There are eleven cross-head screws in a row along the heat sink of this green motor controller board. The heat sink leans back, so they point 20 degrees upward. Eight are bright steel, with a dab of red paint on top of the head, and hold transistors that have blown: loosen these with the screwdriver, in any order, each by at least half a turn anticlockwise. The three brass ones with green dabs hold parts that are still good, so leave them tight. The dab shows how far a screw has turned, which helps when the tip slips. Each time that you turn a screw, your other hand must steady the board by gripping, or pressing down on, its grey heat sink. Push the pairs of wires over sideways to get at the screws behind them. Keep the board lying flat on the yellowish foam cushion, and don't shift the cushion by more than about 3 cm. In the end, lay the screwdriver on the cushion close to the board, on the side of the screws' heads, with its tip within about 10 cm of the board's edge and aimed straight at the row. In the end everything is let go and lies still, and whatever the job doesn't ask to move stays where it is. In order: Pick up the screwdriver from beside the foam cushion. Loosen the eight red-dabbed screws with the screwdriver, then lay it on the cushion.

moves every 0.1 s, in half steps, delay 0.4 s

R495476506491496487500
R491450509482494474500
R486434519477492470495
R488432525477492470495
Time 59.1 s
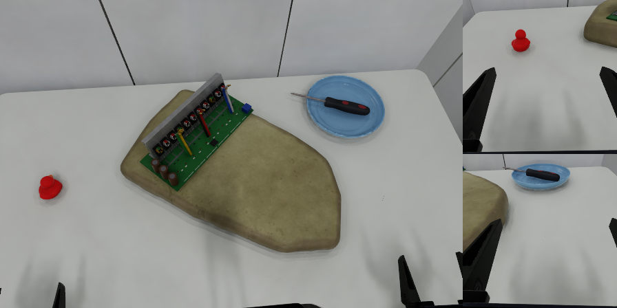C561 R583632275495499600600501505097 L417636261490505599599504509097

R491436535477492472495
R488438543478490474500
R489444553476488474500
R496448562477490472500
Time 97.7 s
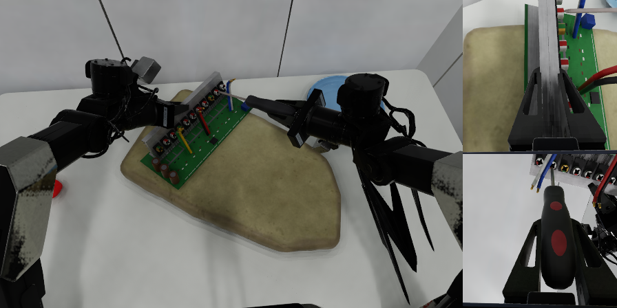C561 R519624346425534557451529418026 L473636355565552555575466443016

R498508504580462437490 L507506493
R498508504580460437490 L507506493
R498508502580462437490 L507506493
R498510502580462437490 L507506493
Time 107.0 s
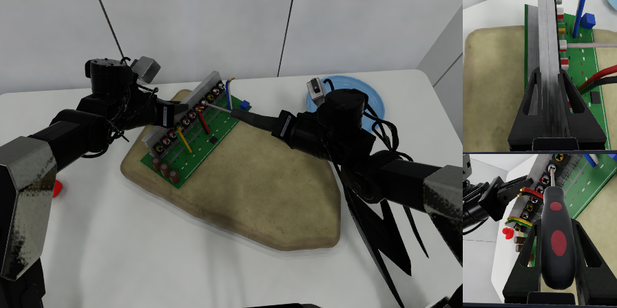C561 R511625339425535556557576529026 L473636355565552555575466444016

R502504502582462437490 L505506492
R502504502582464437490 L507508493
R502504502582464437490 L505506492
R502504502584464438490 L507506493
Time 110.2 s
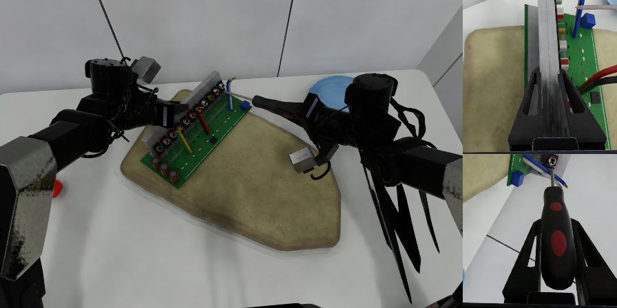C561 R522624345426535557456410498026 L473636355565552555575466443016

R500500498420536561490 L505506494
R502500498420538561490 L505508494
R502500498420538561490 L505508494
R500500498420538561490 L505506494
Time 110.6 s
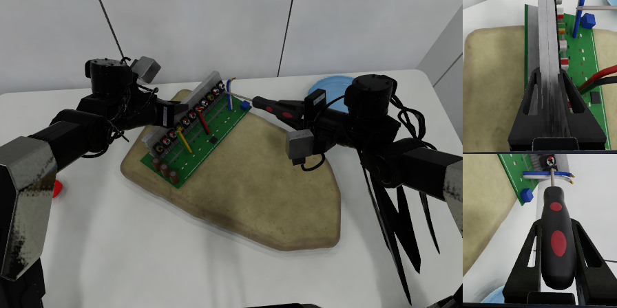C561 R522624344426536557496413549026 L473636355565552555575466443016

R500498498420538563490 L505506494
R500496500420536563490 L505506494
R500496500420536561490 L505506494
R502498500420538561490 L505506494
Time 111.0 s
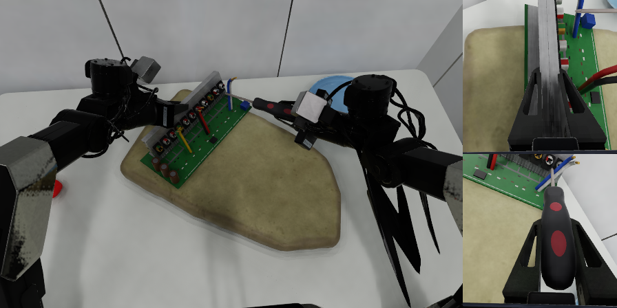C561 R522624344426536557546465582026 L473636355565552555575466443016

R500500498420538561490 L505506494
R500500498422536561490 L505506494
R500500498422536561490 L505506494
R502500500420538563490 L505506494
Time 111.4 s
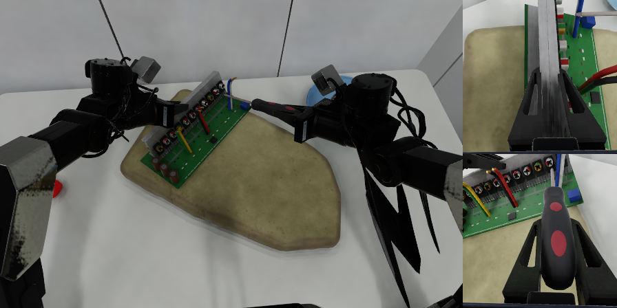C561 R522624344426536556567540563026 L473636355565552555575466443016

R502502498420538563490 L505506494
R502504498420536561490 L505506494
R502504498420536561490 L505506494
R500502498420538561490 L505506494
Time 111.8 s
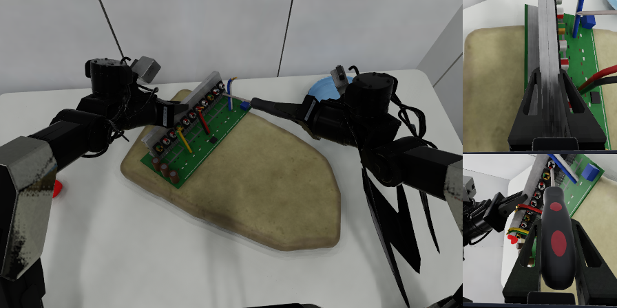C561 R522623344425535556546589505026 L473636355565552555575466443016

R500502498420538561490 L505506494
R502502500420538561490 L505506494
R500504502444526543490 L505506494
R495506506466516525490 L505506494
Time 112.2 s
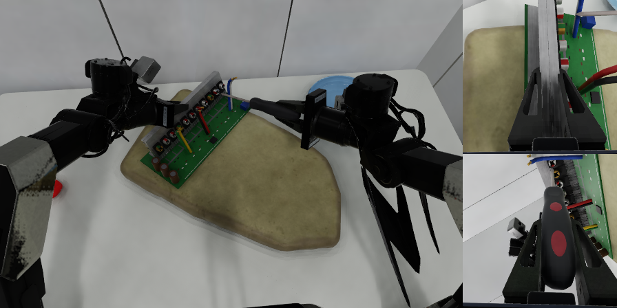C561 R521623344425535556496583444026 L473636355565552555575466443016

R495506508472514521490 L505506494
R495506506472514521490 L505506494
R496502504485506511490 L505506494
L505506494
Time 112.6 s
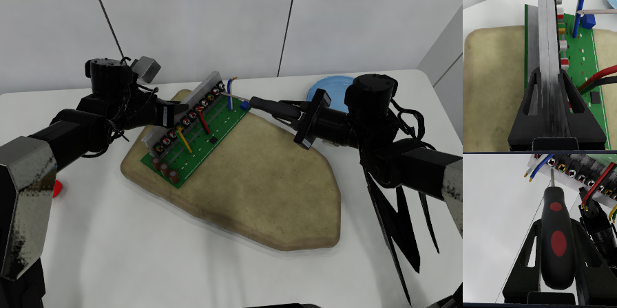C561 R521623344425535557457539419026 L473636355565552555575466443016

L505506494
L505506494
L505506494
L505506494
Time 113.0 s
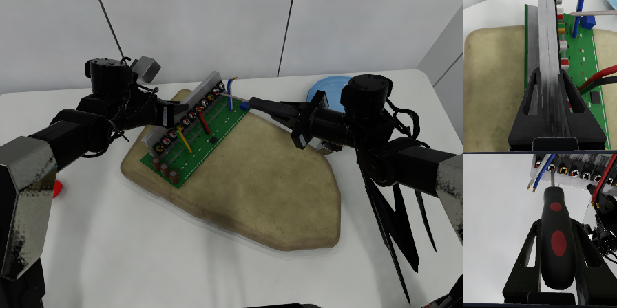C561 R521625345426536557447521418026 L473636355565552555575466443016

L505506494
L505506494
L505506494
L505506494
L505506494
L505506494
L505506494
R494502503 L505506494
R489506505 L505506494
R483510508 L505506494
R483510510 L505506494
R487506507535484473490 L505506494
R494504503571468448490 L505506494
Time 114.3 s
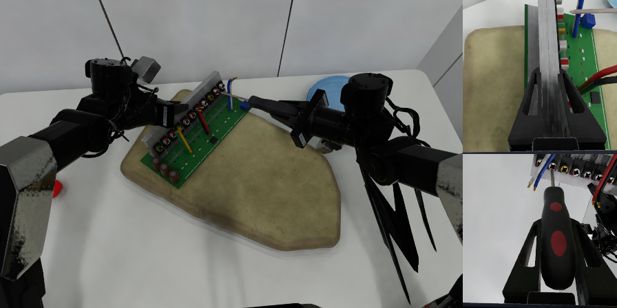C561 R520624346425535557448522418026 L473636355565552555575466443016

R496502500582462439490 L505506494
R498502500582462437490 L505506494
R500502500582462437490 L505506494
R500502498580462439490 L505506494
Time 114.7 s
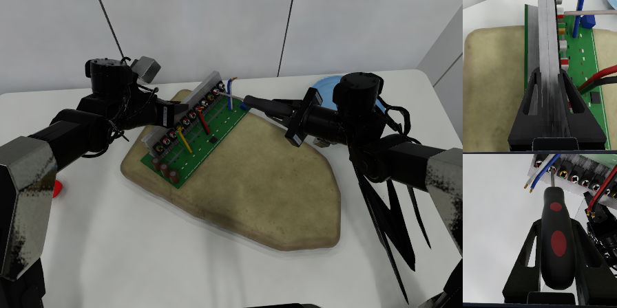C561 R518626347426535557459543420026 L473636355565552555575466443016

R500502498582462437490 L505506494
R500504500582462437490 L505506494
R500504498580462437490 L505506494
R500504498580462437490 L505506494
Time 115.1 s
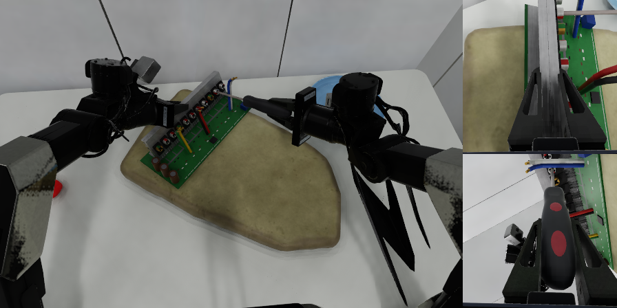C561 R518626347425534557511591459026 L473636355565552555575466443016

R500502500580462437490 L505506494
R500502500582462437490 L505506494
R500504500582464437490 L505506494
R502504500580464437490 L505506494
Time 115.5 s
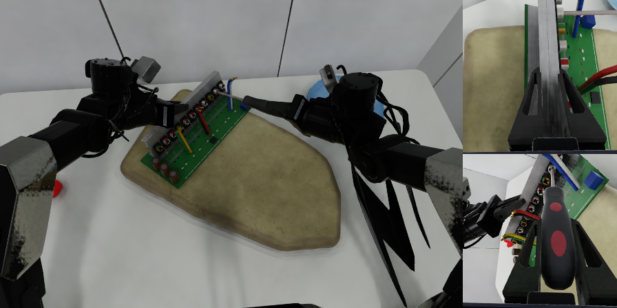C561 R518625347425534557555579526026 L473636355565552555575466443016

R502504500582464437490 L505506494
R502504502582464437490 L505506494
R502504502580464437490 L505506494
R502504502582464437490 L505506494
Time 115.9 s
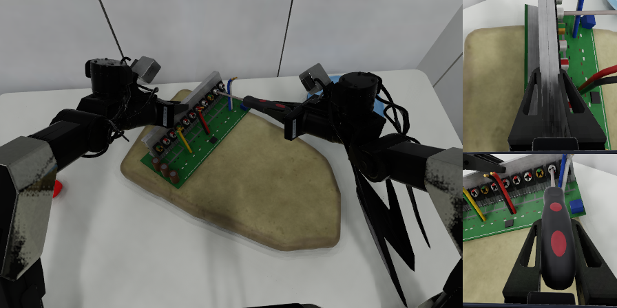C561 R517625347424534556563516576026 L473636355565552555575466443016

R502504502582464437490 L505506494
R502504502582464437490 L505506494
R513498495548480464490 L505506494
R521492488511498491490 L505506494
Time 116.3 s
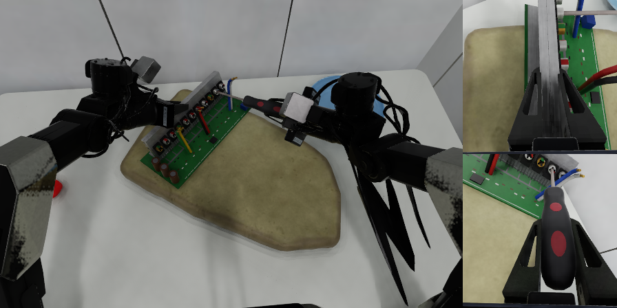C561 R517625347424535555530443577026 L473636355565552555575466443016

R526488480489508509490 L505506494
R526486480476512520490 L502508496
R505488470474512522490 L496508498
R482496460474512518490 L496506498
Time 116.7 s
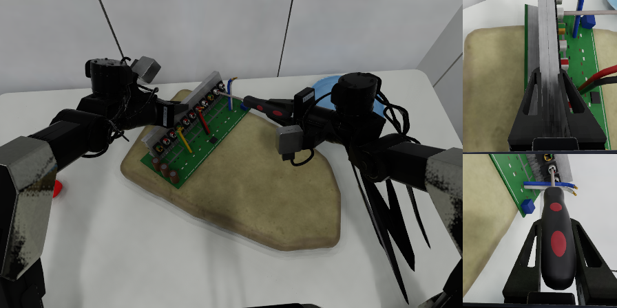C561 R518626346425535556492412546026 L473636355566552555575466443016

R470502455476510516490 L496506500
R464498454481506514490 L496506500
R477500468487506511490 L496506498
R481500472487504509490 L496506498
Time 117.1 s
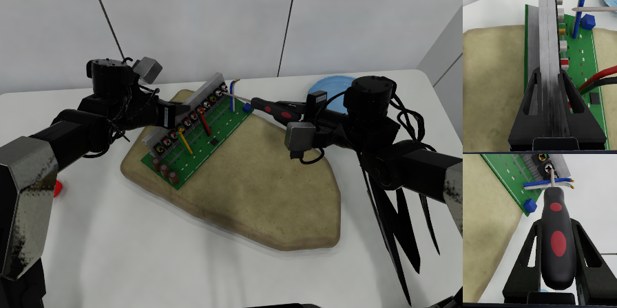C561 R521623343426535557507419559026 L474636355567552554574465442016

R484502476487504509490 L496506498
R484502476489504507490 L498506498
R488502481491504505490 L496506500
R490502483493502505490 L496506500
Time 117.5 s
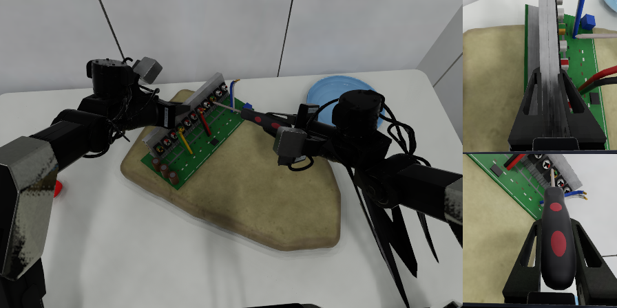C561 R516623336425535557518429568026 L474636355567552554574465442016

R493502489 L498506498
R497502494461518529490 L498506498
R498502496427534553490 L498506500
R500502496418538561490 L496506500
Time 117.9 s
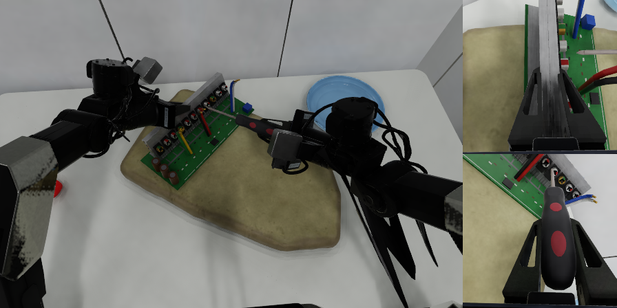C561 R513623332425535556523434572026 L474636355567552554574465442016

R500502498418538563490 L496506498
R500502498418538563490 L498506498
R500502498418540563490 L498506500
R500504496418538561490 L496506500
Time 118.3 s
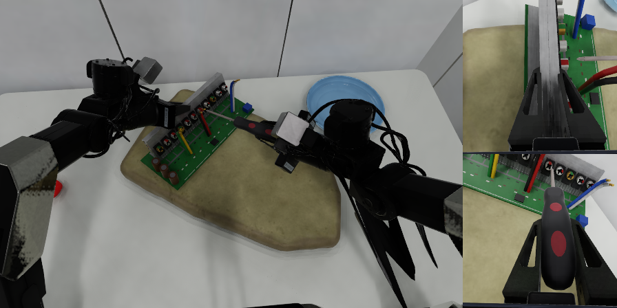C561 R512623332425535556549472583026 L474636355567552554574465442016

R498502496418538561490 L496506498
R498502498418538563490 L496506500
R500502498418538563490 L498506500
R500502498418538563490 L496506500
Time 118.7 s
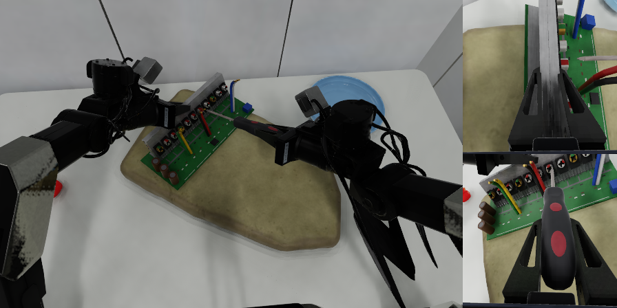C561 R512623332426535557566547558026 L474636355567552554574465442016

R500502498416538562490 L498506498
R500502498416540562490 L498506498
R502504498418540563490 L496506498
R502504498418538561490 L496506500
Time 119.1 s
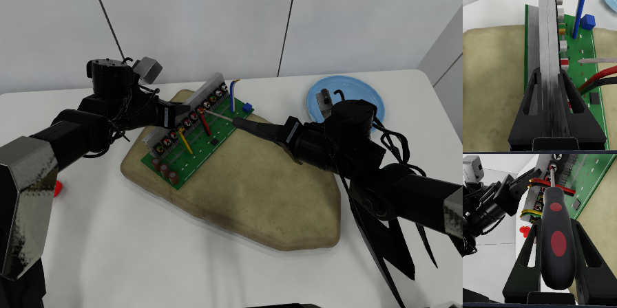C561 R512623332426535557541591497026 L474636355567552554574465442016

R500504498418538563490 L496506500
R498504502440528545490 L496506500
R493506505465518527490 L496506500
R493510505470514519490 L498506498
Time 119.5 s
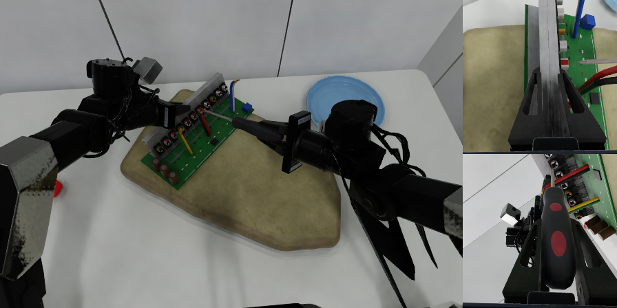C561 R512623332425535557488577437026 L474636355567552554574465442016

R491508505472512519490 L496506498
R494504503483508512490 L496506500
R496502502496502504490 L496506500
L496506500
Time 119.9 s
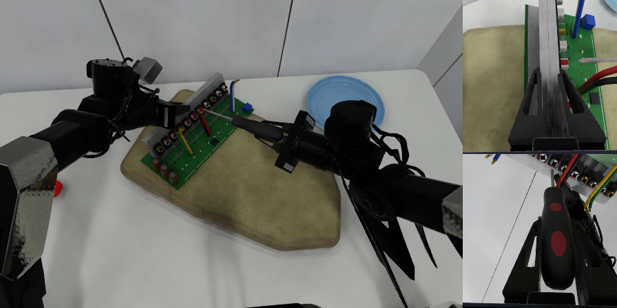C561 R512623332426535557457540419026 L474636355567552554574465442016

L496506498
L496506500
L496506500
L496506500
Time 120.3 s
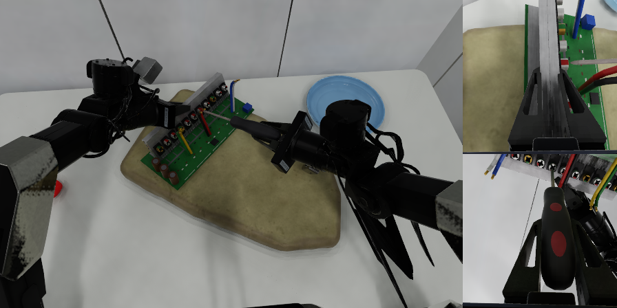C561 R511624333426536557451528418026 L474636355567552554574465442016

L498506498
L498506498
L496506500
L496506500
L498506498
L498506498
R496504502 L496506500
R491508505 L496506500
R489510509 L496506500
R487510511 L498506498
R487510509535484473490 L498506498
R491510507571468446490 L500506496
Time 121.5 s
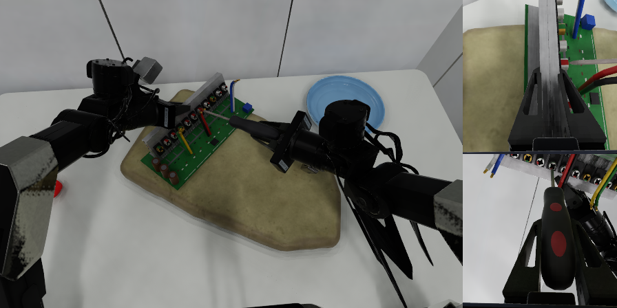C561 R510624333426535557451529418026 L474636355567552554574465442016

R493510505582462437490 L503506494
R495510506582462435490 L505506494
R495510506582464437490 L505506494
R497510506582464437490 L505506492
